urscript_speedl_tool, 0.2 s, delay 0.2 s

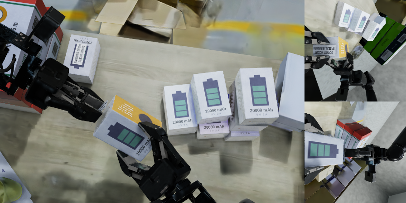R -38 670 134, -62 13 77, 56 -62 55, 73. L -112 641 184, 82 43 -39, -5 -62 -78, 25. Camera 899, 0 95 30, 100 0 0

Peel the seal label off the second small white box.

speedl(in_tool([-0.037, -0.004, 0.027, 0.75, -0.56, 0.55]), a=5) # right
rq_move(120) # right
speedl(in_tool([0.025, 0.044, 0.036, 0.25, -0.59, 0.96]), a=5) # left
rq_move(220) # left
